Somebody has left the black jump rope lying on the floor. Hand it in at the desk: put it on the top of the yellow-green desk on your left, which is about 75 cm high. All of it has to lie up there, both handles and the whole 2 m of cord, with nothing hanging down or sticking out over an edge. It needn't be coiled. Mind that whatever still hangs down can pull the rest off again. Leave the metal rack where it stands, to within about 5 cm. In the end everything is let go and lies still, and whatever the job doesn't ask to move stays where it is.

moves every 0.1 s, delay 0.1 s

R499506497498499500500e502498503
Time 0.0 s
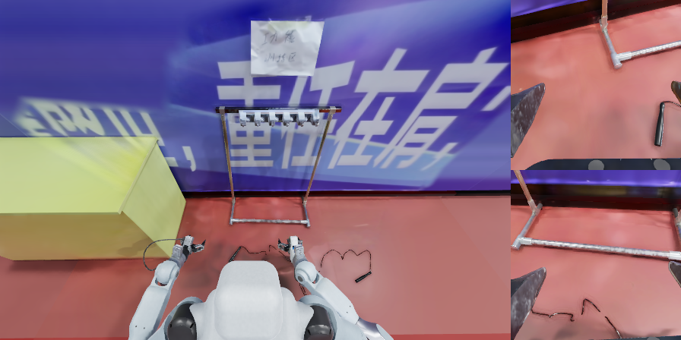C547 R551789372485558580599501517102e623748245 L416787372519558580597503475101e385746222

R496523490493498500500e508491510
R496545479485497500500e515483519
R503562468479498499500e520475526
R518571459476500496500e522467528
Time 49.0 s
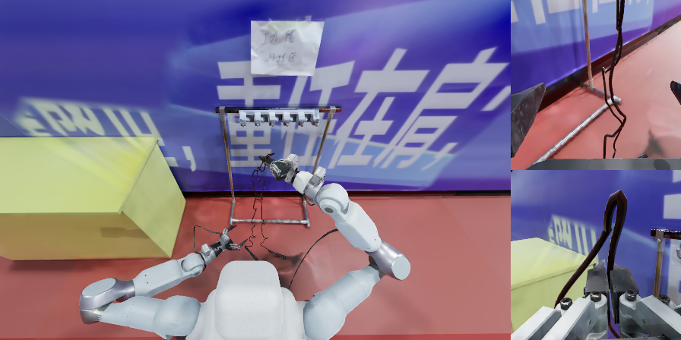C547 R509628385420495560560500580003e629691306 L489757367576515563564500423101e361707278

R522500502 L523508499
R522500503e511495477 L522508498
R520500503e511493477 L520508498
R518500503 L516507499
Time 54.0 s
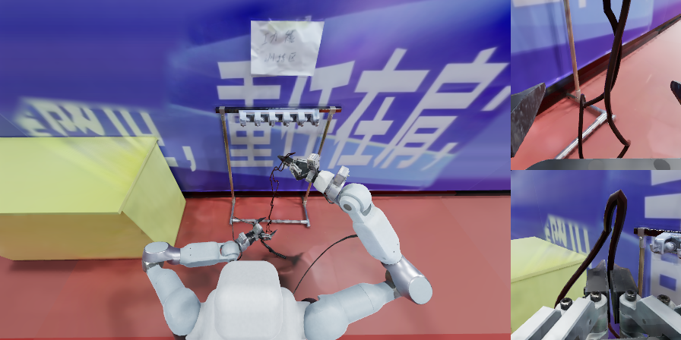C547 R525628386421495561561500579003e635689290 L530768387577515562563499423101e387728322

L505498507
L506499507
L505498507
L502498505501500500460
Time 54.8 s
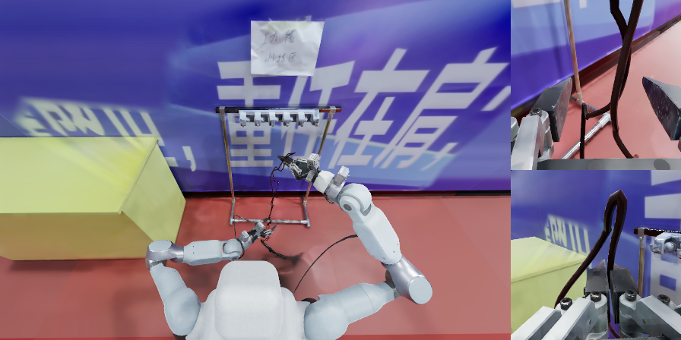C547 R525628386421495561561500579003e635689290 L532768389576516563563500423048e390729323

L501497500500500499460
L501498500500500499467
L500499500500500500481
L500500499
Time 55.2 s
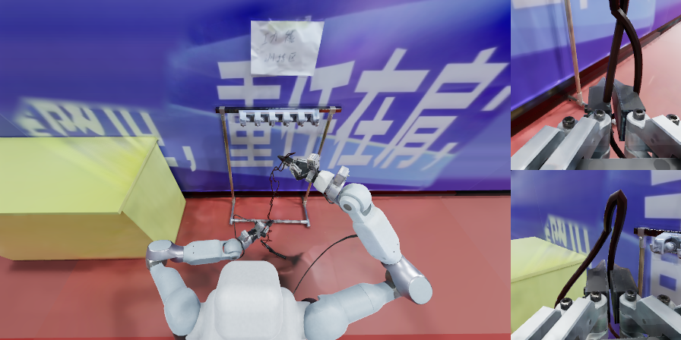C547 R525628386421495561561500579003e635689290 L532768389576515563563500423003e390729324

L500500499
L500500500
hold
hold
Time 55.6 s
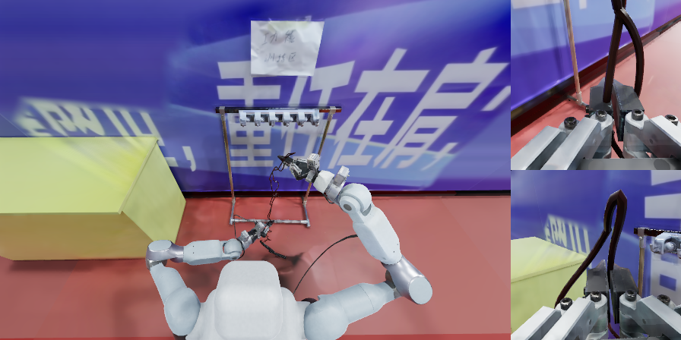C547 R525628386421495561561500579003e635689290 L532768389577515563563500423003e390729324

hold
hold
hold
R499500500 L491487500501499499498
R497500500 L482475500
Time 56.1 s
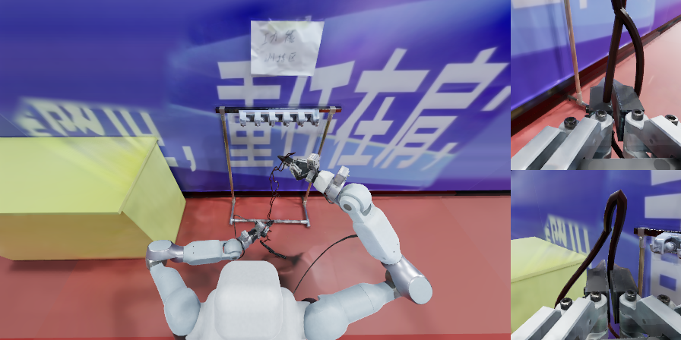C547 R525628386421495561561500579003e635688290 L531766389576515563564500423003e388728322

R495500500 L478468500502498499498
R495500499 L487477498
R495500499e500493496 L488478497
R495500499e500492496 L482474498501499499498
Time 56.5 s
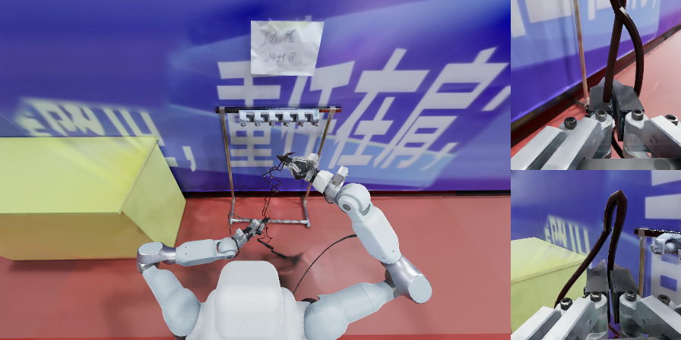C547 R524627386421495561561500579003e635688291 L524757389575514564565500424003e382723318

R495501499 L478466500502498498498
R497501500 L487477498
R496501500 L488477498502499499498
R495501500 L483473498
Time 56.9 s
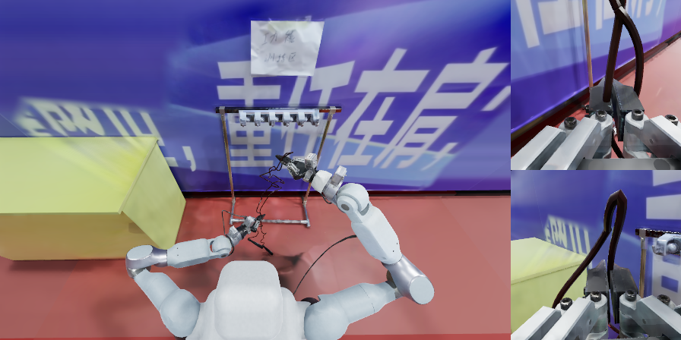C547 R523627386421495561561500579003e635686290 L517747389574511567567500426003e376718312

R494501499 L479468498502499499498
R495501499e500492496 L486476499
R495500499e500491495 L488478498501499499498
R495501499 L483473498501499498498
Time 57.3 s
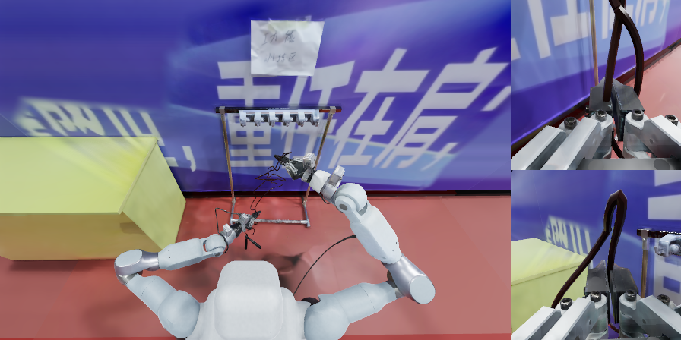C547 R522627386421495561561500579003e635684290 L510738389572510568568500427003e371713305

R495501499 L479466498502499498498
R495501499 L486477499
R495501500 L487477499502499499498
R495501500 L483474498
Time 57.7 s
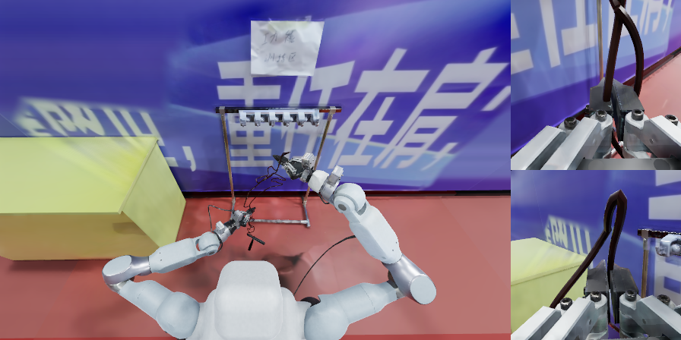C547 R520627386421495561561500579003e634683289 L503728389572508569570500428003e367709298

R494501499e499493497 L479468499502498499498
R495501499e500492496 L486476499
R495501499 L487477498502499499498
R495501499 L482473498
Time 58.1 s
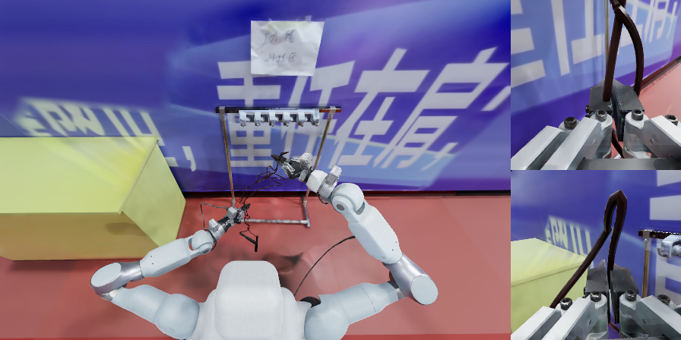C547 R519627386421495561561500579003e634681289 L496718389570506571571500430003e364706290

R494501499 L478467499502498499498
R496501500 L486476499
R495501499 L487477498
R495501500 L482473498501499499498
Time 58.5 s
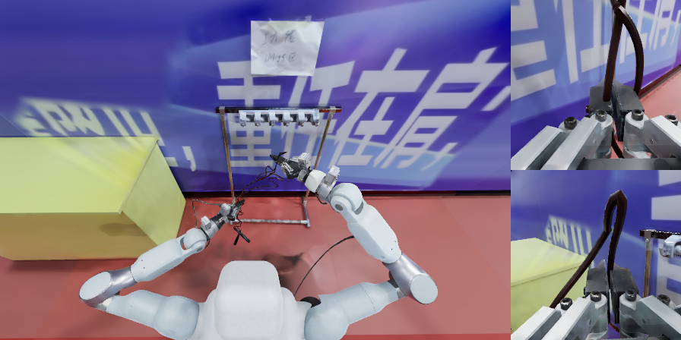C547 R518627386421495561561500579003e634680289 L489709389569505572572499431003e361703282

R494501499e499492497 L477466500503497499498
R496501499e499492496 L486478499
R496501499 L487477499502499499498
R494501499 L483473499
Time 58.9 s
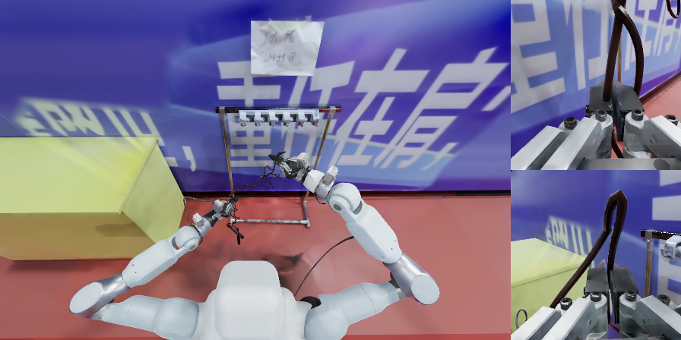C547 R516627386421495561561500579003e633678289 L482699389567503574574500433003e360702275

R493501499 L478466500503498499498
R495501499 L484475501503498499498
R496501500 L485477500
R495500500 L482472500501499499498
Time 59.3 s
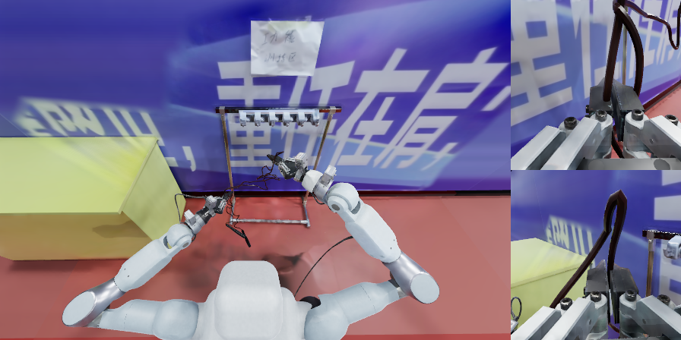C547 R515627386421495561561500579003e633677289 L476689388567501575575500433003e360701270

R494501499e499492497 L477464501503497498498
R496501499e499492496 L485476500503498499498
R496501499 L486476500502498499498
R495501500 L484471500502498499498
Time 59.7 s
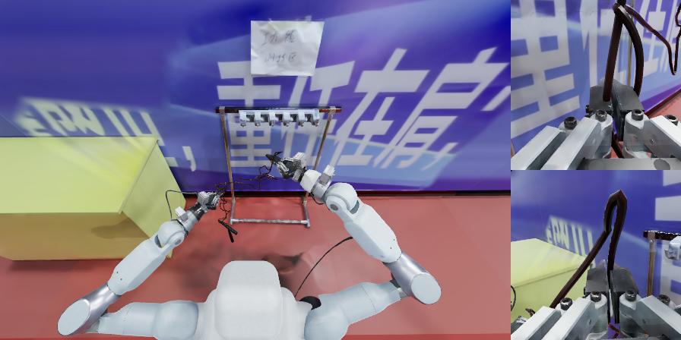C547 R513626386421495561561500579003e633676289 L469679389564498576576500436003e359701266

R494501500 L480463500503498499498
R496501500 L485475500
R496501499 L485474501503499498498
R495501499 L484470500502498498498
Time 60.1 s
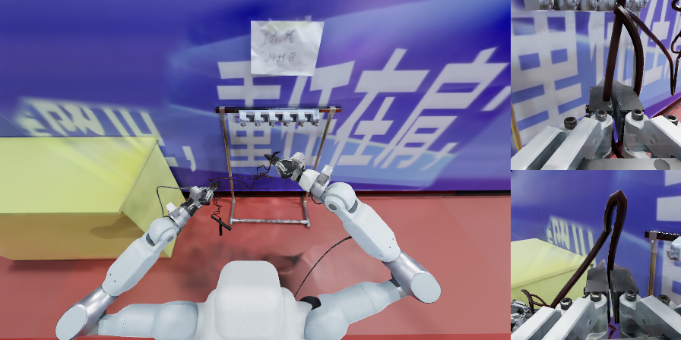C547 R512626386421495561561500579003e632675289 L463668389563495577577500437003e359701265

R494501499 L481465500503497498498
R495501499e499493497 L487473500503498499498
R495501499500501500497e499492497 L487475500502499499498
R495501499 L486469500502499499498
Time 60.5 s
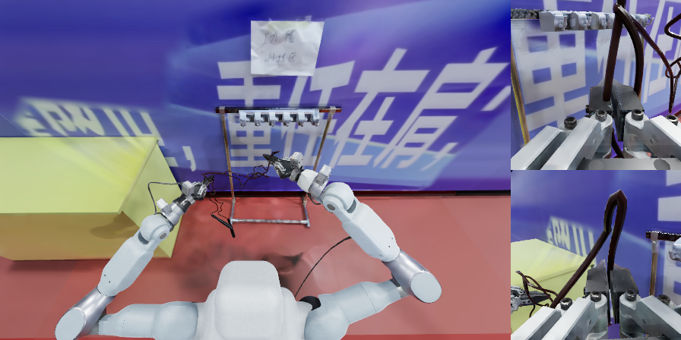C547 R511626386421494562562500579003e632673289 L458657389561493579579500439003e359701265

R494501499 L483462500503498498498
R496501499 L488473500503498498498
R496501500 L488474500503498499498
R495501500 L487469500502499499498
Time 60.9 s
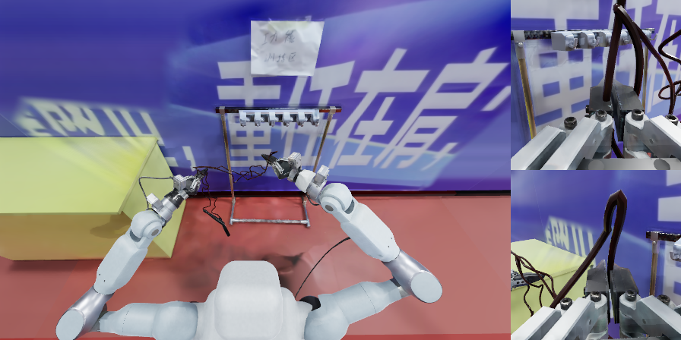C547 R509626386421495562562500579003e631672289 L453647389559490580580501441003e359700267

R494501499 L484461500503498498498
R496501499 L488472500503499498498
R495501499 L490473500503499498498
R495500499 L488469500503498498498
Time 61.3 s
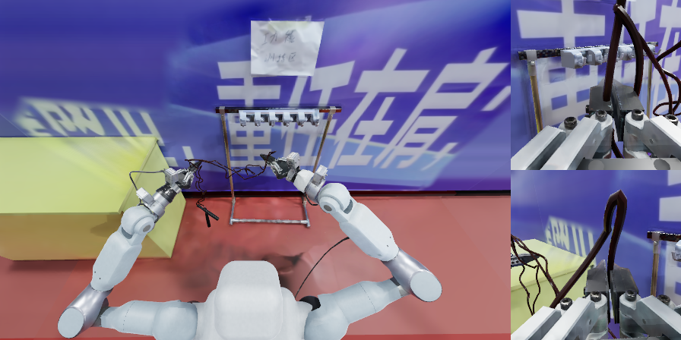C547 R508626386422495562562500579003e631671290 L448635389558486581581500442003e360699270

R494501499e498492498 L486461499504498498498
R496500499e498493497 L490473499502499499498
R495501499 L490473500502499498498
R495501499 L489467500503498498498
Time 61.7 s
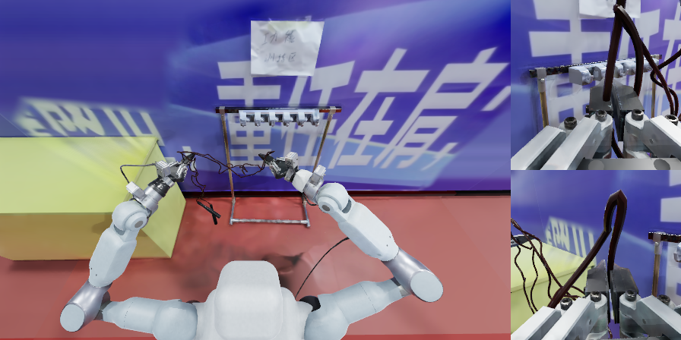C547 R507626386421495562562500579003e630669289 L444624389556483581582501443003e360697275

R494501500 L487461499504498498498
R496501500 L491472499503499498498
R496502500 L490473500503498498498
R496501500 L490468500503498498498
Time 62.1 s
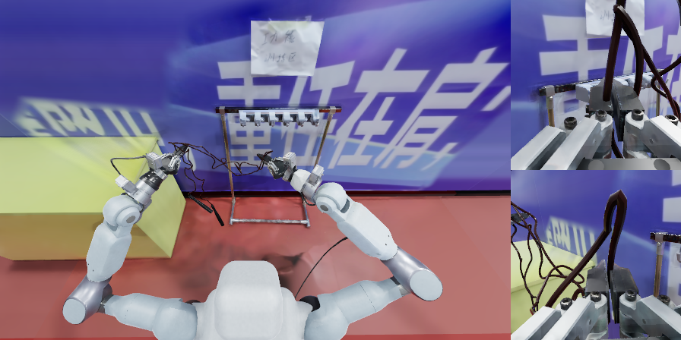C547 R505625386421495562562500579003e630668290 L440612390553478582584501445003e361695279

R494501499 L489461499504498498498
R495502499 L490472500503498498498e502488505
R495501499 L490473500503499498498e502487503
R495501499 L489469501503498498498
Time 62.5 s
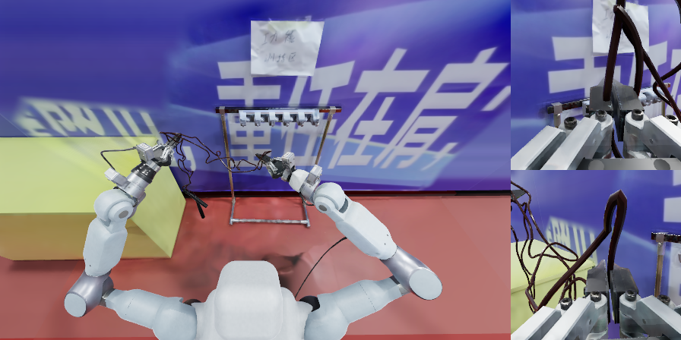C547 R504626386422495562562500579003e629668291 L437600389551474582585501447003e362691284

R494501499 L488463500503498498498
R496501499 L492474500
R496501499 L490472499503499498498
R495500499 L489467500503498498498
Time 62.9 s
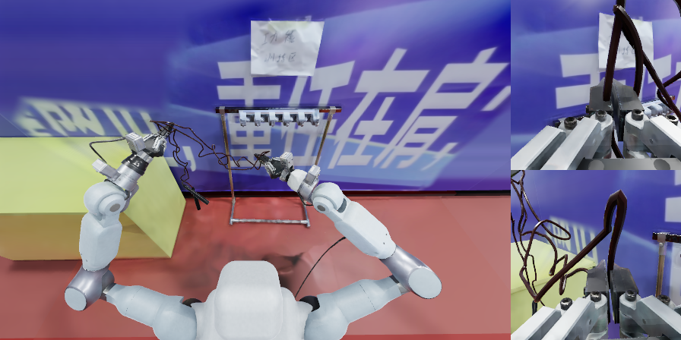C547 R503626386422495562562500579003e629667291 L434589390549470582586501449003e364685287

R494500499e497493499 L488461499504498498498e506479505
R495500499e498494498 L491472498503499498498e503483498
R496501500 L490474500502498499498
R496501500 L490469501502498499498
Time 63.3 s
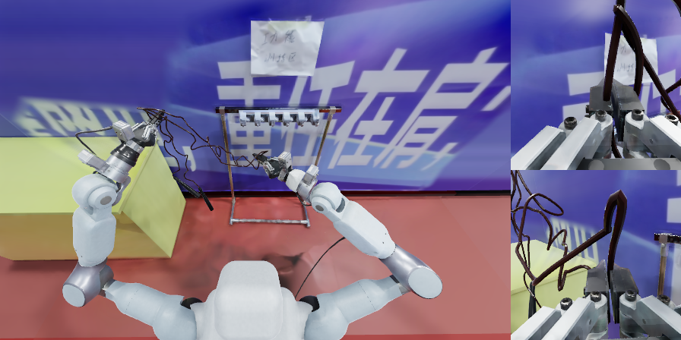C547 R501625386421495562562500579003e628665291 L430577390547466582587501451003e366679289

R495501500 L489463500504498498498
R496501500 L490473499503499498498
R496501500 L491473498502499498498e505482496
R496501500 L488467499503498498498e507477495
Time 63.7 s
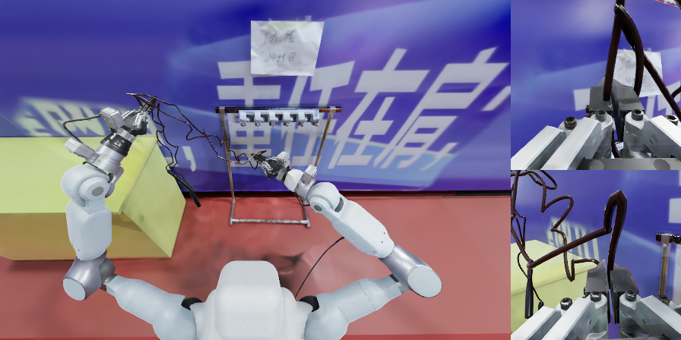C547 R499625386421494561562500579003e627664292 L428566390545464581588501452003e369673292

R495501500 L485460498504497497498
R497502501 L486472500503498497498
R497502501 L487472499503498498498
R496502501 L486466499503498498498e510478497
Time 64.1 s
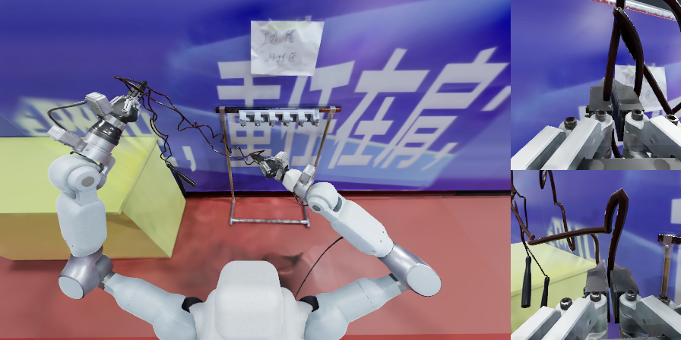C547 R498625386421494561561500579003e627663292 L425554390542459581589500454003e372665292

R495502501 L486462498504498497498e511474495
R497503501 L484472498503497497498
R498504502 L485476498503498498498
R499505503 L486476497503498498498
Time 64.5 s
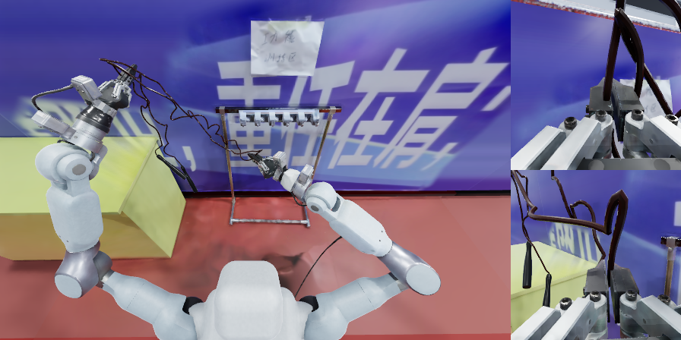C547 R496623385421493561561499579004e626663293 L424544391541457580589501455003e376658291

R499506504 L485477497503498497498
R500507505 L485479496503498497498e506486491
R501508505 L484481496503498497498e505487488
R501508506 L483482495503497498498
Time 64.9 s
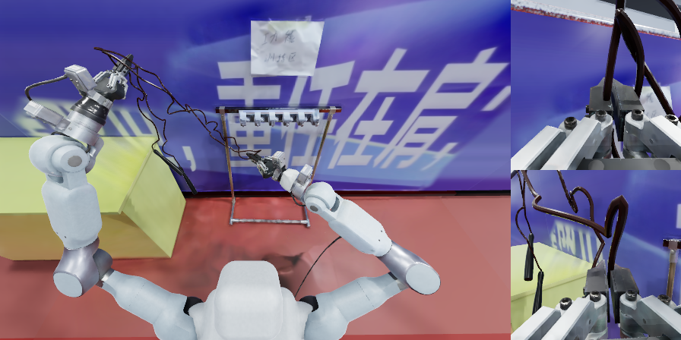C547 R495622384421493560560499580004e626662293 L423539391541455580589501455003e379653291

R501509506498502498497 L483483495503497498498
R501510507498502498497 L484483494503498497498
R502510506 L484483494503498497498
R502510507 L484484494503498497498e504491491
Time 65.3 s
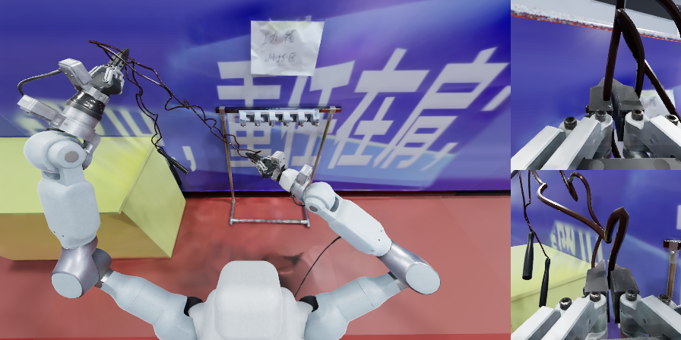C547 R495622384421493561561499579004e625662293 L422536392540455580590501456003e380650290

R502510507 L484486493503498497498e502492488
R502511507 L483488493502497498498
R503511507 L484490494502498498498
R503511507498501499497 L485490493503498497498
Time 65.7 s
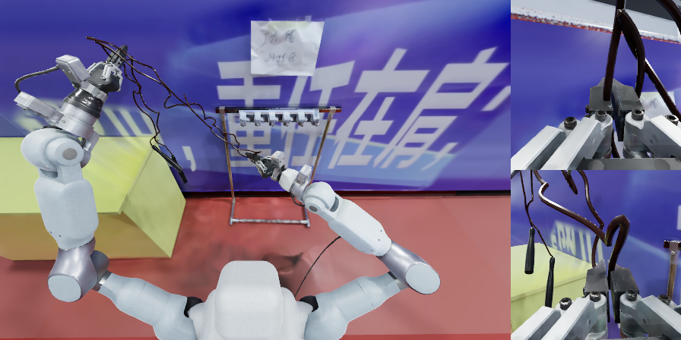C547 R495622384421493560561499579004e625662293 L422534392540455580590501456003e381648288

R503511507498501499497 L484491494503498497498
R503512508498502498497 L485492494502498497498
R503512508497502498497 L486492494502499498498
R503512508497502498497 L486492494502498498498
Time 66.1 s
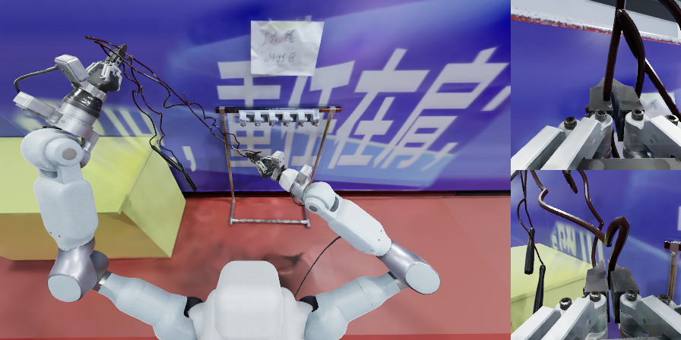C547 R495622384421493560561499580004e625662293 L422534391540455580590501456003e381648288

R503511507498501498497 L485491495502498497498
R503511507 L485491495502498497498
R503511508498502499497 L486491494503498498498
R503511508498502499497 L486491494503498498498
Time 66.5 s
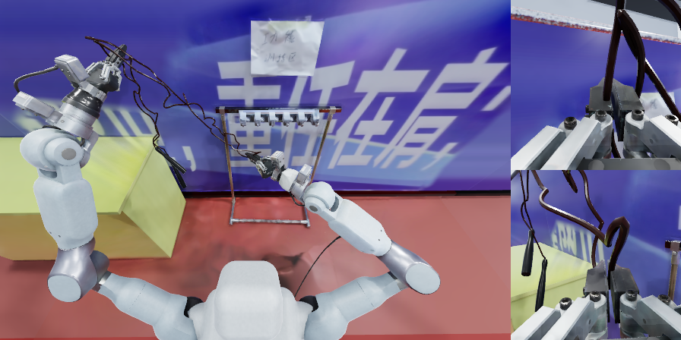C547 R494622384421492560561499580004e625661293 L422534392539455580590501456003e381648288

R503512508497501498497 L487491494502499498498
R503512508497501498497 L487492494502499497498
R503512508498502499497 L486492495502498497498
R503512507498502498497 L485492494503498498498
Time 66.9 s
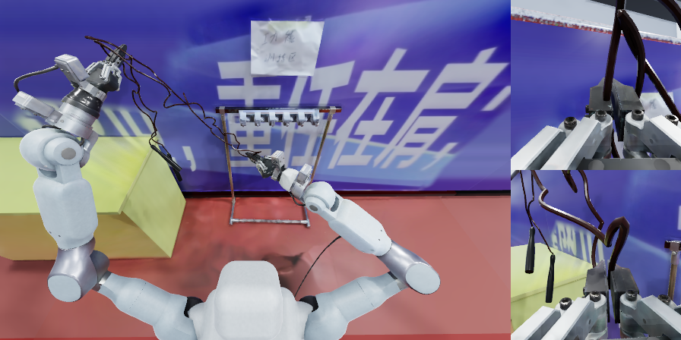C547 R495622384421492560561499580004e625661293 L422534392539455580590500456003e381648288

R503512507498501498497 L486492494503498498498
R503511508498501498497 L486492494502498497498
R503511508497502499497 L486492495502498497498
R503512508497502499497 L487492494502499498498
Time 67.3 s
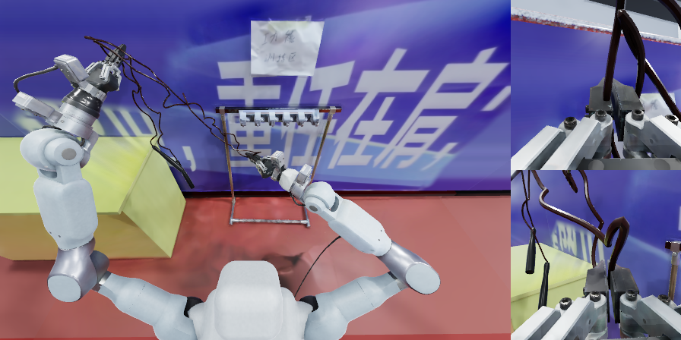C547 R494622384420493560560499580004e625661293 L422534392539454580590500456003e381648288

R503512508498502498497 L487492494502499498498
R503512508498502498497 L486492495502498498498
R503512508498501498497 L486491495502498498498
R503512507498501498497 L486491495502498498498
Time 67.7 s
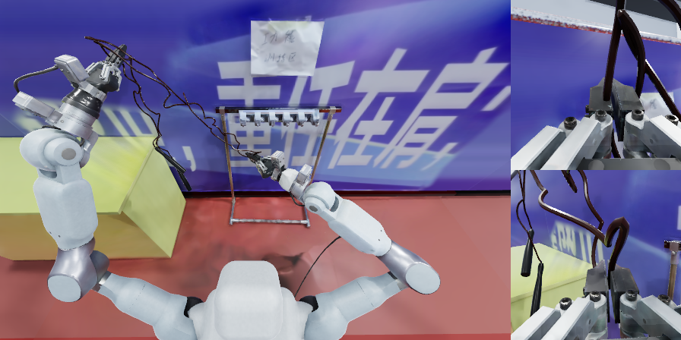C547 R494622384420493560560499580004e625661293 L422534392539454580590501456003e381648288

R503512508498502498497 L486492494502498497498
R503512508497502498497 L487492494502498497498
R503512508497502499497 L487492494503498498498
R503511508 L486491493503499498498
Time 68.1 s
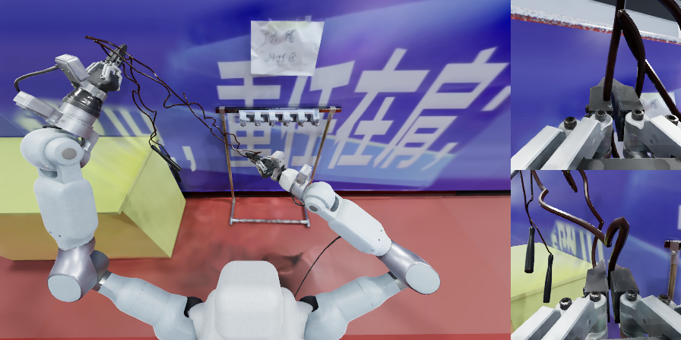C547 R494622384421493560561499580004e625661293 L422534392539455580590501456003e381648288

R503511507 L486492494503499498498
R503511507 L485492495502498497498
R503511507 L485492495502498497498
R503512508 L485492495502498498498
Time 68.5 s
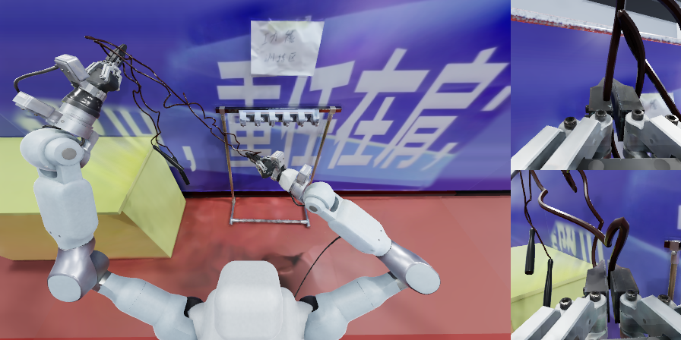C547 R494622384421493560561499580004e625661293 L422534391539454580590501456003e381648288

R503512508 L486492495502498498498
R503512508 L486492495502498497498
R503512508498501498497 L486492495502498497498
R503512508498501498497 L487492494502498498498
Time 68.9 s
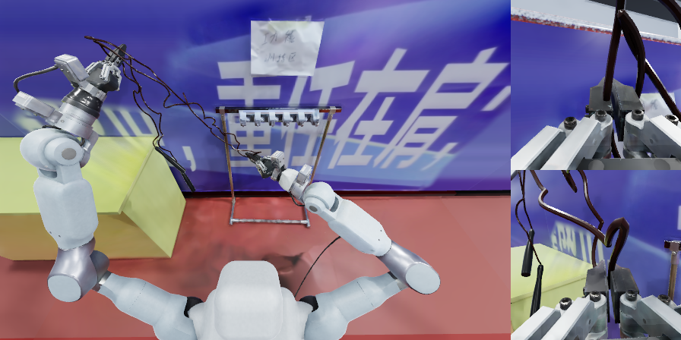C547 R494622383420493560560499580004e625661293 L421534392539454580590500456003e381648288

R504512508498502498497 L487492494502499498498
R504512508498502498497 L487492494502499498498
R503512508498502498497 L486492494502498498498
R503511508498502499497 L486492495502498498498
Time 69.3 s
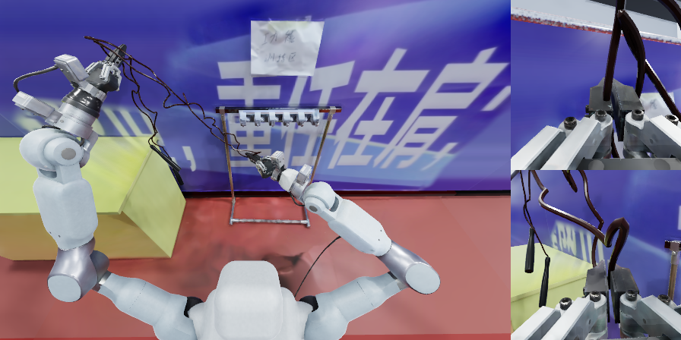C547 R494622384420493560560499580004e625662293 L422534392539455580590501456003e381648288

R503511508498502499497 L486492495502498498498
R503512507497501498497 L487492494503498497498
R504512508497501498497 L487492494503498498498
R504511508498502498497 L487492494502499498498
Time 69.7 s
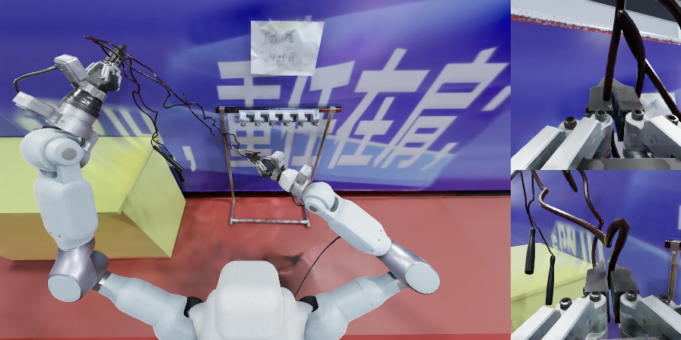C547 R494622384420493560560499580004e625661293 L422534391539454580590501457003e381648288

R503511508 L486492495502499497498
R503511507 L486492495502498497498
R503511507 L486491495502498498498
R503511508 L487491494502498498498
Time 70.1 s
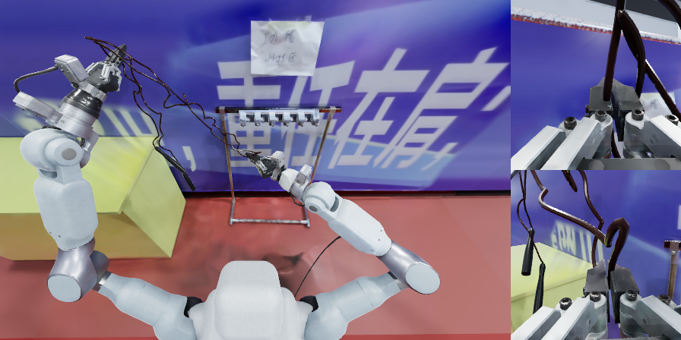C547 R494622384421493560561499580004e625661293 L422534392539454580590501456003e381648288

R503511508 L486492494502498497498
R503511508 L486492494502498497498
R503511508 L487491494503499498498
R503511508 L487491493503499498498
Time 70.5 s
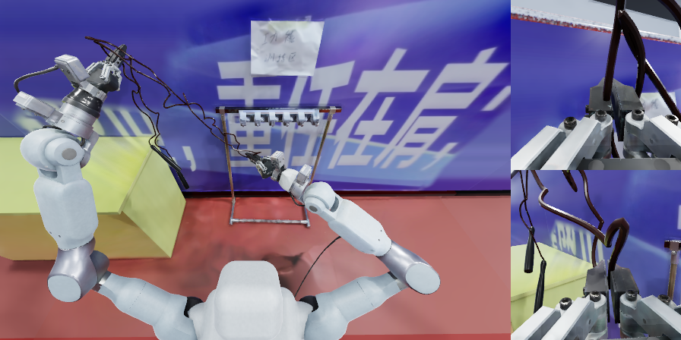C547 R494622384421493560561499580004e625661293 L422534392539454580590501456003e381648288

R503511508 L486492494502498498498
R503511508 L485492495502498497498
R503511508 L486492495502498497498
R503511508498501499497 L487493495502499498498
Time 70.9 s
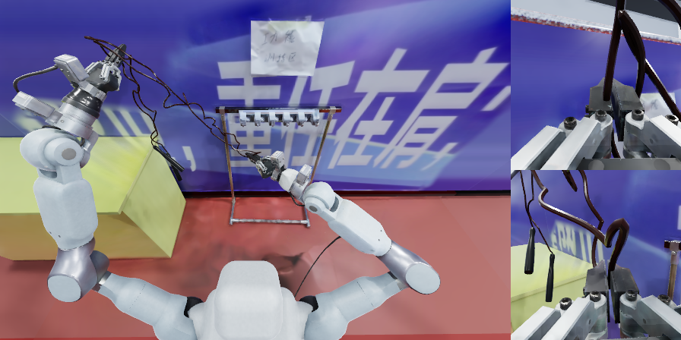C547 R494622384421493560561499580004e625661293 L421534392539454580590500457003e381648288

R503512508498501499497 L488493495502499498498
R504512508497502498497 L488493495502499498498
R504512509497502498497 L489493495502499498498
R504512509498502498497 L489493495502499498498
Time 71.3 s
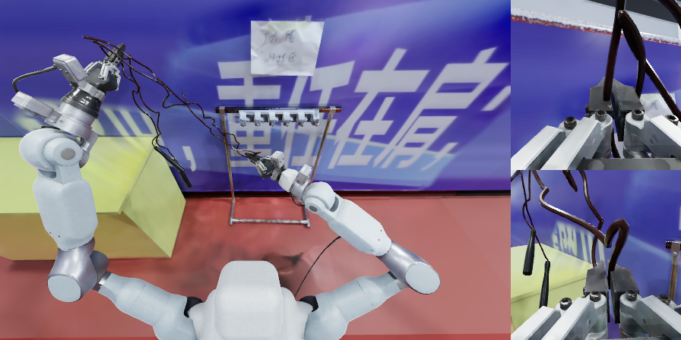C547 R494621383420493560560499580004e625661293 L421534391539454580590500456003e381648288

R504512509498502498497 L489493495502499498498
R503513508497502498497 L489493495502499498498
R503513508497502499497 L489493495502499498498
R503513508498502498497 L489493495502499498498
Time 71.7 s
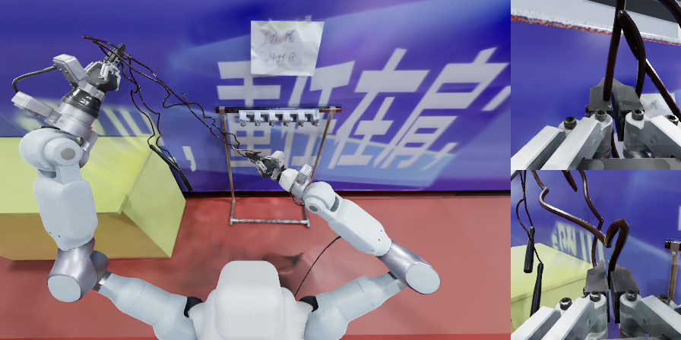C547 R494621383421493560560499580004e625661293 L421534391539454580590500456003e381648288

R503512508498502498497 L489493495502499498498
R504512509498501498497 L489493495502499498498
R504512509497501498497 L489493495502499498498
R504513509497502499497 L489493495502499498498
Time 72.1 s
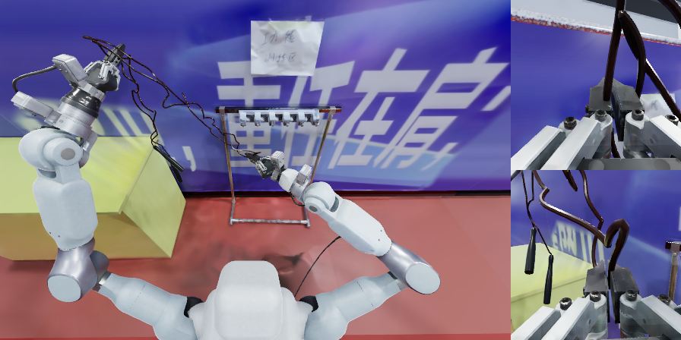C547 R494621383420492560560498580004e625661293 L421534391539454580590500456003e381648288

R503513509497502499497 L489494495
R503513509498502498497 L489494495
R504513509498502498497 L490493495
R504513509497502498497 L490493496
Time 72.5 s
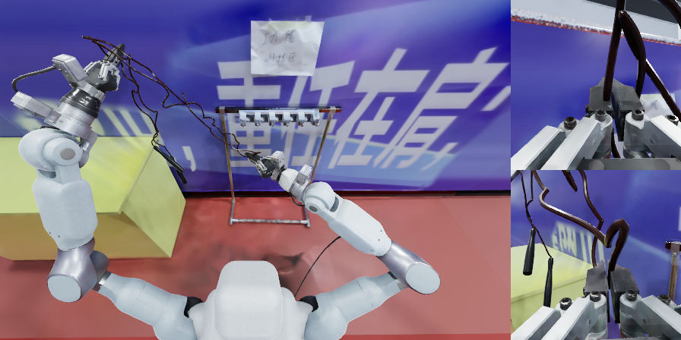C547 R494621383420492560560498580004e625661293 L421534391539454580590500456003e381648288

R504513509497502498497 L490493496
R504513509497502498497 L490493495
R504513509498502498497 L489493495
R504513509498502498497 L489493495
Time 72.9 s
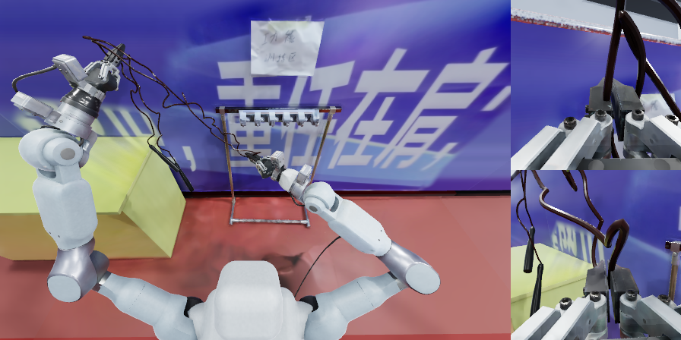C547 R494621383420492560560499580004e625662293 L421534391539454580590500456003e381648288

R504513509497502498540 L489494495502499498497
R504513509497502499540 L489494496502498498497
R502507505498501500540 L494497498
R498499498500499500530 L508502502
